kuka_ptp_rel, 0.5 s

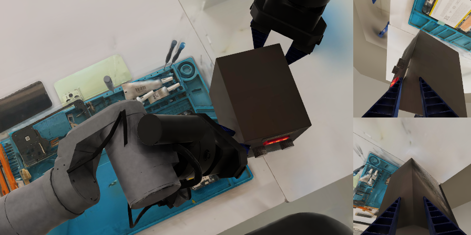R joints -67 -62 44 -72 -99 100 -13, 380 -261 208, -20 23 -95, -78 -62 1, 44. L joints -64 27 -51 -112 69 75 -111, 269 -144 207, -5 -55 -83, 91 32 -27, 33. Camera 170 14 993, 22 -10 -97, -40 -91 0

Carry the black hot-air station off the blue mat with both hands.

R: PTP_REL {A1 -2.17, A2 -1.04, A3 4.94, A4 7.29, A5 0.26, A6 0.19, A7 -12.57}
R: GRIP(37.8)
L: PTP_REL {A1 -1.27, A2 -9.25, A3 -2.87, A4 5.77, A5 -9.22, A6 -0.30, A7 -7.42}
L: GRIP(28.9)
